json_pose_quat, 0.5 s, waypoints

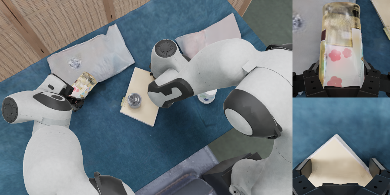R 506 -178 13, 1 0 -100, -100 5 -1, 85. L 610 147 122, 18 -46 -87, -93 -36 0, 54. Camera 193 91 1124, 25 -16 -95, -54 -84 0
{"right": {"position": [0.506, -0.178, 0.013], "rotation": [0.004, -0.690, 0.723, -0.005], "gripper": 0.085}, "left": {"position": [0.610, 0.147, 0.122], "rotation": [0.145, 0.798, -0.546, 0.211], "gripper": 0.054}}

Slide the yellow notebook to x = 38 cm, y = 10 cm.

{"right": {"position": [0.471, -0.114, 0.016], "rotation": [-0.004, -0.693, 0.721, 0.000]}, "left": {"position": [0.609, 0.147, 0.122], "rotation": [0.145, 0.798, -0.546, 0.212], "gripper": 0.030}}
